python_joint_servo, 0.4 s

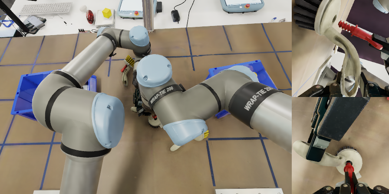R joints 117 -79 109 -121 -90 -352, 404 -16 128, 1 0 -100, 32 -95 0, 5. L joints -106 -154 -45 -156 79 64, 431 52 113, -99 10 -9, -12 -40 91, 30. Camera 227 -10 687, 41 4 -91, -2 -100 -6
right.servo_j([2.043, -1.381, 1.908, -2.115, -1.573, -6.136])
right.gripper.move(0.005)
left.servo_j([-1.856, -2.690, -0.781, -2.724, 1.381, 1.116])
left.gripper.move(0.030)

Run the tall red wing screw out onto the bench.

right.servo_j([2.046, -1.438, 1.870, -1.997, -1.612, -5.920])
right.gripper.move(0.000)
left.servo_j([-1.853, -2.513, -0.947, -2.649, 1.408, 0.903])
left.gripper.move(0.000)
